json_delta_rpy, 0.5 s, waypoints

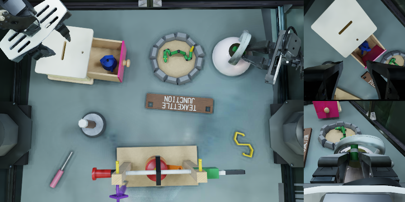R 239 -279 89, 31 87 -38, 94 -33 0, 14. L 209 211 255, 8 -11 -99, 63 -76 14, 40. Camera 2 -8 858, 12 0 -99, -1 -100 0

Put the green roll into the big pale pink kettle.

{"right": {"position": {"x": 4.9, "y": -2.0, "z": 2.8}, "rotation": {"roll": 0.0, "pitch": -0.6, "yaw": -0.1}, "grip": 0.45}, "left": {"position": {"x": 2.0, "y": -6.7, "z": -10.6}, "rotation": {"roll": 0.5, "pitch": 0.6, "yaw": 5.6}, "grip": 0.38}}
